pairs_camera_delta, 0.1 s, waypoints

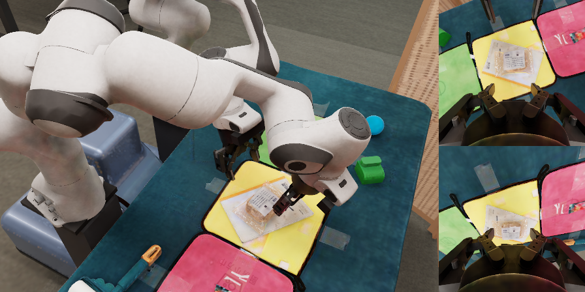R 172 135 950, -20 54 82, -72 49 -50, 85. L 66 60 1047, 26 80 54, -74 52 -42, 85. Camera 904, 0 -69 -72

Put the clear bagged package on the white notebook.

R: position x=+16 y=-24 z=-42 rotation rx=+1.1 ry=-0.1 rz=-0.2 grip=+1 | L: position x=-24 y=-57 z=-32 rotation rx=-2.4 ry=-2.7 rz=+0.8
